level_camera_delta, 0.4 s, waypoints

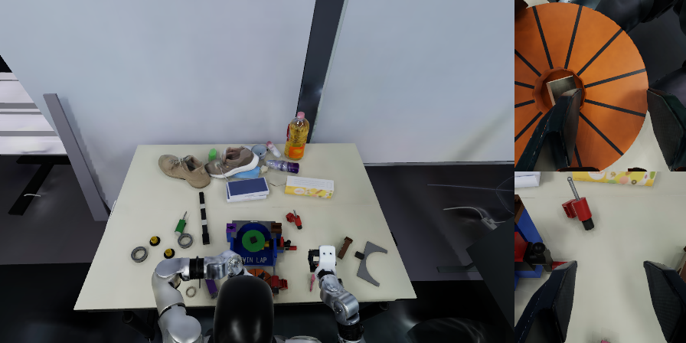R 236 859 385, -2 45 89, 100 0 3, 49. L 0 945 267, 36 87 -33, -64 -3 -77, 48. Camera 987, 2 75 66, 100 -3 0

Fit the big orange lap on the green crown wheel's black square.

R500500500500500500501 L499479499501501498455
